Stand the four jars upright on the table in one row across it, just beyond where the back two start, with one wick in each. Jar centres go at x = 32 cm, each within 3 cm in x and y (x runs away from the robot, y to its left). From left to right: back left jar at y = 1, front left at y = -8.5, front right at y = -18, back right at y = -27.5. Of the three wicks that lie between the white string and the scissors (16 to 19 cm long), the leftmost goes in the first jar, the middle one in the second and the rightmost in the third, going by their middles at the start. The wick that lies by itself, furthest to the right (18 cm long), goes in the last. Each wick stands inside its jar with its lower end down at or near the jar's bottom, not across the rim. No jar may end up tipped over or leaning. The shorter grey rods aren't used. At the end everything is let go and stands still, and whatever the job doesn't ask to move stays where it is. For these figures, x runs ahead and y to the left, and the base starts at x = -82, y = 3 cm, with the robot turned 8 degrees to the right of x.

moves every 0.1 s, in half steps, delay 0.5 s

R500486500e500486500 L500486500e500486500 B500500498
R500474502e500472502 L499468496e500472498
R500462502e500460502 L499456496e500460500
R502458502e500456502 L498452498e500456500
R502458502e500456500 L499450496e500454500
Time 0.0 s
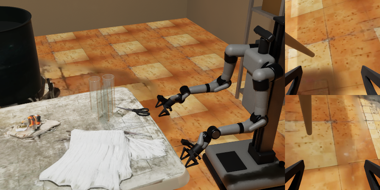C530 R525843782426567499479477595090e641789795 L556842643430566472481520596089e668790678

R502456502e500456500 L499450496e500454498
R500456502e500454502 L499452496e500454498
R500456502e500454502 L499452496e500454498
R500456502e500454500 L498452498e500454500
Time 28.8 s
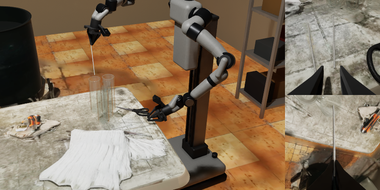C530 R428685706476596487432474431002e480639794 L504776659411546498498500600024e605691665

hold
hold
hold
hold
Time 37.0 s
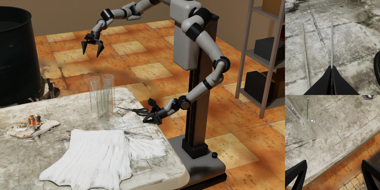C530 R421713736475583450405488528083e490672820 L499780659412547499498500600002e602698669

R506502496
R506500496
R506500496
R506500496
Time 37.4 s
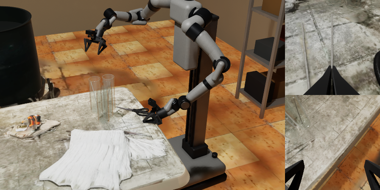C530 R421715749468577444412499548090e500683828 L499780659412547499498500600002e602698669

R506500496
hold
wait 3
L499478497
L498458495
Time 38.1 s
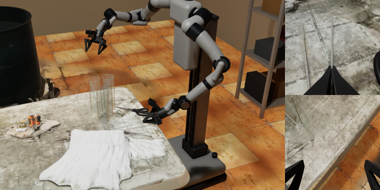C530 R422715750468577444413500549090e501684828 L499780659412547499498500600002e602697669

L485432457490500498498
L474418419481500493498
L452390400473504492498
L435368394470508493498
L424358404470512493498
L422358417469514490498e471430462
L413354445470518488498e465442470
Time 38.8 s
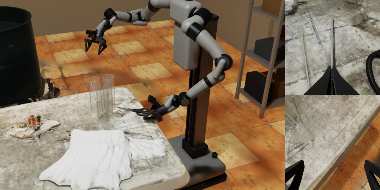C530 R422715750469577444413500549090e501684828 L499776660413549501500499600002e603693666

L408352465470520488498
L406354489472524484498
L401350504474528485498
L400348534475532484498
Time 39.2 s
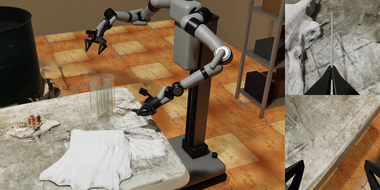C530 R422715750469577444413500549090e501684828 L491757643418558496506515599002e598678655

L405350550475532479498
L417356576474536475498
L427358589475536473498
L455372600474536466498
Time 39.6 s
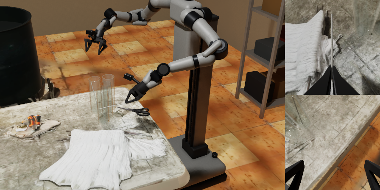C530 R422715750469577444413500549090e501684828 L474731635429570495526533591002e588667649

L472380615474536461498
L498398621476534462498
L514412620477530465498
L520440589482522472498
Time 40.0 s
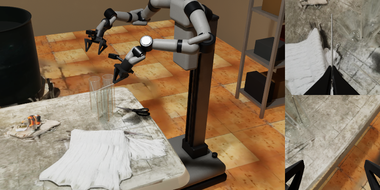C530 R422715750469577444413500549090e501684828 L460709648446584499555536575002e572656649

L513456561486514482498
L501470525492506494498
L495482506
L489484495
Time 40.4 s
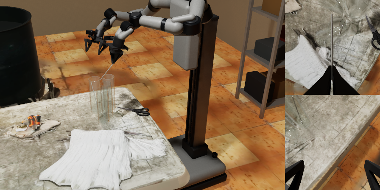C530 R422715750469577444413500549090e501684828 L459695668472596496579525556002e556639654

L490484498
L491484500
L491484500
L494488499
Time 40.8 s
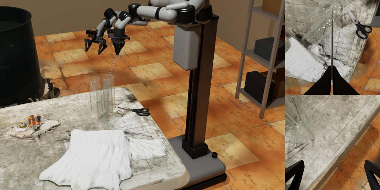C530 R422715750469577444413500549090e501684828 L465689682488599490588515545002e550627661

L494490499
L496494500
L497496501
L499496502
L499496502
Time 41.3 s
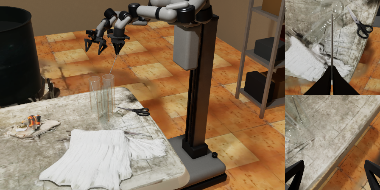C530 R422715750469577444413500549090e501684828 L464688681488599489588516545002e550627661

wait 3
L493518506497502496498
L486536511495502491498
L479566521492504485498
L473582529489506481498
L469588538489508481498
L471590542490508480498
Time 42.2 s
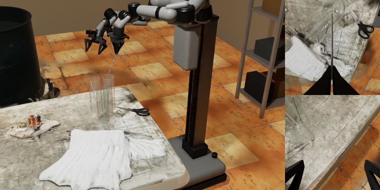C530 R422715750469577444413500549090e501684828 L463687681487598489588517545002e548627662

L477594535490508480498
L477594534489506481498
L485592526492506485498
L492588523493506486498
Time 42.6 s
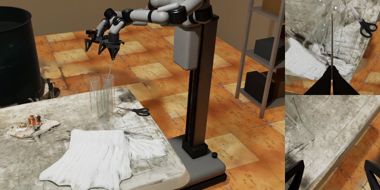C530 R422715750469577444413500549090e501684828 L459697683494598483589513543002e540630667

L499574511495502491498
L504562506
L504546502e494518513
L503538499e495514511
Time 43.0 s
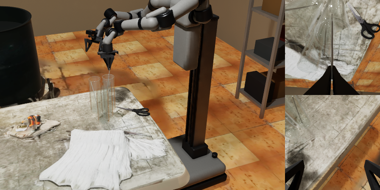C530 R422715750469577444413500549090e501684828 L452714688505597474592505539002e527638678

L504522500500500500514
L502510501500502500507
L503506499500502500505
L503504499
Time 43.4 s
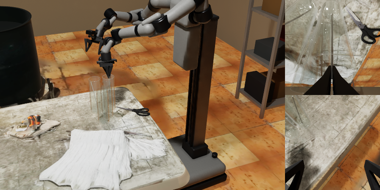C530 R422715750469577444413500549090e501684828 L451730691511595471593500537002e522647685

L504504497
L503504499
L503504499
hold
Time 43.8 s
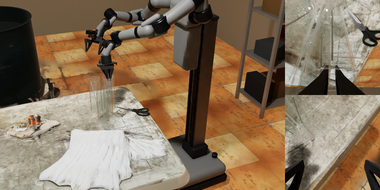C530 R422715750469577444413500549090e501684828 L451733691511595472593500536009e522649686

hold
L500474500
L500450500
L518430486506490507500
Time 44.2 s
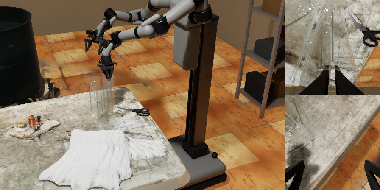C530 R422715750469577444413500549090e501684828 L451733691511595472593500536009e522649686

L534422470510482516500
L560456444520468527500
L575490425527458537500
L586538417529452538505
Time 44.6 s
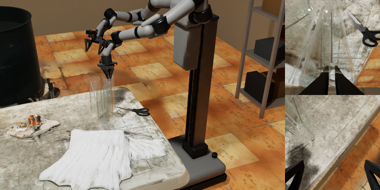C530 R422715750469577444413500549090e501684828 L452732693510595472594500534009e523648685

L589570420528452535505
L581590432528454533507
L576602441527456532505
L576616447527456532506e649628504
